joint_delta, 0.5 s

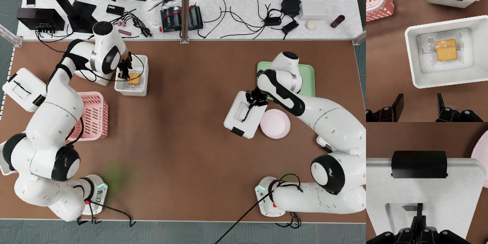R joints 2 9 8 -119 14 108 30, 454 -378 197, -37 18 -91, -42 -91 -1, 8. L joints -40 19 20 -91 -8 109 -98, 599 277 301, -1 -1 -100, 98 -18 -1, 51. Camera 142 -3 1302, 19 0 -98, 1 -100 0

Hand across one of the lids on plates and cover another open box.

R537455523487594555765492 L443488477512519486363499
